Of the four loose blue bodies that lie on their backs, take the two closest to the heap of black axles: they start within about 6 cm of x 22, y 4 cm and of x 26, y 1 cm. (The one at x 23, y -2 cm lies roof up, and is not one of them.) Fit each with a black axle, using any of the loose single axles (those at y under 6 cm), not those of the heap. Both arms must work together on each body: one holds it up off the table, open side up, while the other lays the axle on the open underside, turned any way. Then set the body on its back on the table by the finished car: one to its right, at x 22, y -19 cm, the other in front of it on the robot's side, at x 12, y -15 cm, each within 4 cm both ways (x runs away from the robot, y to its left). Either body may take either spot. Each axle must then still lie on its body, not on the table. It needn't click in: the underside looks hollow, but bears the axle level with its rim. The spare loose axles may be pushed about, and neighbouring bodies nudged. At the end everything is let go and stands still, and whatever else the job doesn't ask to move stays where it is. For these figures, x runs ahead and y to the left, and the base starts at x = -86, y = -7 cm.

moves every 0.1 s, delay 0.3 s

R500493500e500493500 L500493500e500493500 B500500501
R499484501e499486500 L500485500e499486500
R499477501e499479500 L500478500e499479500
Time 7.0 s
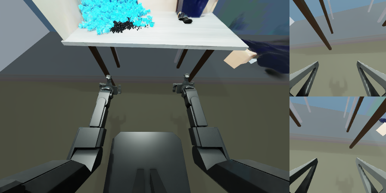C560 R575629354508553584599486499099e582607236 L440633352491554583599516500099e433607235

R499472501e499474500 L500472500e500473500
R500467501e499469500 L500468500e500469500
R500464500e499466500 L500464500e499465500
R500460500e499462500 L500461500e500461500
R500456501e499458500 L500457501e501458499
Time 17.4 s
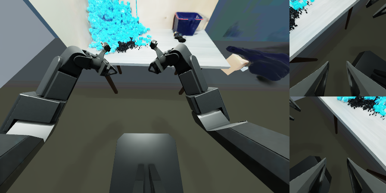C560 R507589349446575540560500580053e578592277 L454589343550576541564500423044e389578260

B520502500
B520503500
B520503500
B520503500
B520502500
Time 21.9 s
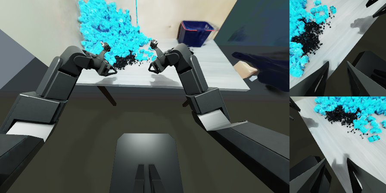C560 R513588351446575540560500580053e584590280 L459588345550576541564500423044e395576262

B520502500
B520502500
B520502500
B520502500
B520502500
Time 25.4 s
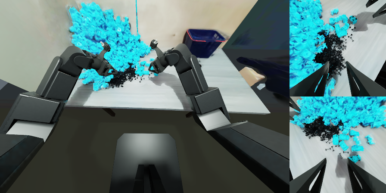C560 R507587348447575540560500580053e577590276 L453587342550576541563500423044e389576259

R478520509501498499500
R473531511499498498500
R470532509498497500500e489494510
R480527509e494493510
R489521507499499497500
R494513506
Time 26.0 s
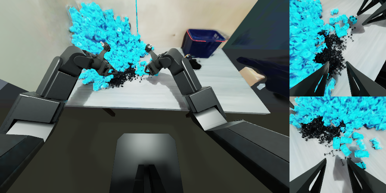C560 R497596352444573539558501582053e574590277 L453587342550576541563500423044e389576259

R493508502
R493502501
R495500500
R497499500
R497499499
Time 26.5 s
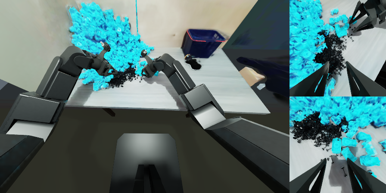C560 R495603354446575538558500582053e572588280 L453587342550576541563500423044e389576259

R496499499
R497499499
R496499499
R497499499
R497498499
R496498499
R496498499
R496499499
R496499499
R489506503
R482514507
R480515506
R483512505 Le491488501
R489507506 Le490485502
R491504504 L496500499
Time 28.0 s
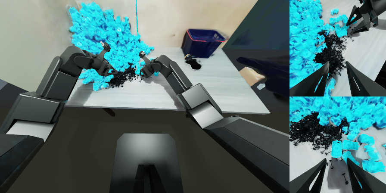C560 R491607357445574539558500582053e569588281 L453587342550576541563500423044e388575260

R494502502500500499495 L499498500
R496501500500500499495 L501498499
R497500499500500499490 L501498499
R497500499500500500490 L501498500
R496500498500499500490
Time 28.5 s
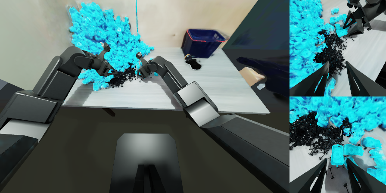C560 R488609359446574539558500581048e566587283 L453588342550576541564499423044e386573260

R496500498500499499490 L501498500
R496500498500500500490 L501498500
R496500499500500500490 L501497500
R496500498500499500490 L501498500
R496500498500499500495 L500498499
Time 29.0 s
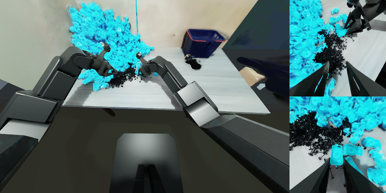C560 R488609359446575539558500581029e566587283 L453588342550576541564499423044e386573260

R497500498500500500495
R501482498500500500495
R505465497500499500505
R519456498504501504500 Le494491501
R534454501508503506500 Le493489501
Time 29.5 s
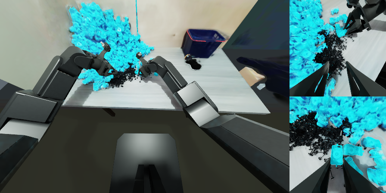C560 R489609358448576538558500581029e568587283 L453588342550576541564500423044e386572260

R557476500508505507500 L497498500
R566493499508506509500 L501497500
R571510494505506509500 L518503498498494502508
R571512495505506509500 L533508497495487504508
R563514497504505506500 L564507493494485502505
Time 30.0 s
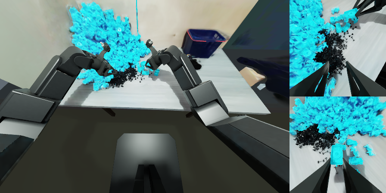C560 R507591360441565548562498578029e579586278 L452588342550577541564499423044e388572262

R556521497502504503500 L577505493492481503500e556522543
R540523496 L581505492491481502500e563513550
R532526496497502500500 L573503496493482506500
R518518497 L561514498493486503500
R512514497 L542521504495491507500
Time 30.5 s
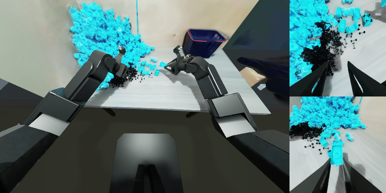C560 R536597359438554557567497574029e597587265 L473594342521587544590500457050e404578274

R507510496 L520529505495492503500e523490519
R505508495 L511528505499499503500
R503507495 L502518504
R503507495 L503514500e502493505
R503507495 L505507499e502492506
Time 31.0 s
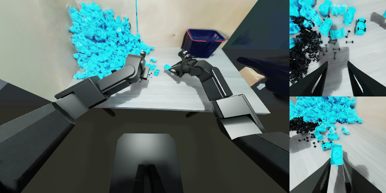C560 R540600360438554557567498574029e601586262 L492602343511591541596500473050e421573292

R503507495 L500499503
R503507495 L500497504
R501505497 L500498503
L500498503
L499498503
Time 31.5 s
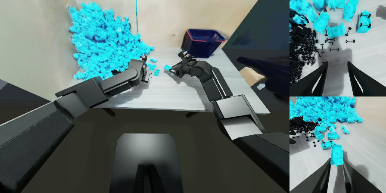C560 R541601359438555557567498574029e601586262 L493607342511592539596500473050e421572292

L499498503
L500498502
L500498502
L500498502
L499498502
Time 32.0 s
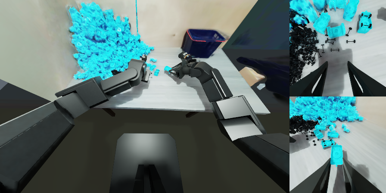C560 R541602359438555557567499574029e601587261 L493607342511591539596501473050e422572292

L499498502
L500498502
L500498502
L501506505
L501514509
L501517507
L503516503497499499500e504497503
L505511503e504493506
L502506507
L503502509
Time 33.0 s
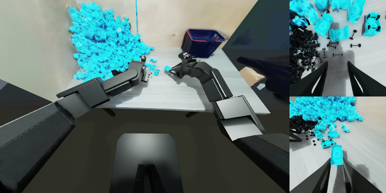C560 R541602359438555557567499574029e601587261 L493613345512592539597499474050e422573292

L506500509
L507496510
L507497509e506489509
L505499504e503491507
L502497502
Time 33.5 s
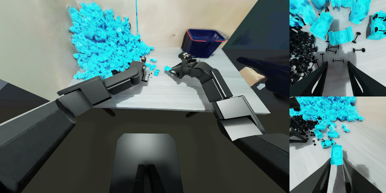C560 R541602358438555557567499574029e601587261 L493614350509592539597501474050e423571294

L503500499
L503501498
L503501498
L503501498
L503501498
L503501498
L502501499
L502500499
hold
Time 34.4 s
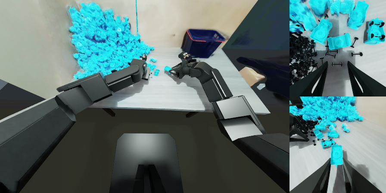C560 R541602358438555557567499574029e601587261 L494613351510591539597500474050e424569296

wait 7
L499499497
L499499494
L499503494
L499507495
L498505496500500500495
L497502498500499500495
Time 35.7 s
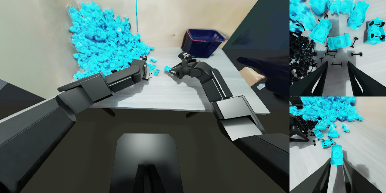C560 R541602358438555557567499574029e601587261 L494614351510591539597500474050e425569296

L498502498499500500490
L498502497499500500490e497496501
L498501497499500500490
L498501497499501501490
L498501498499500500490
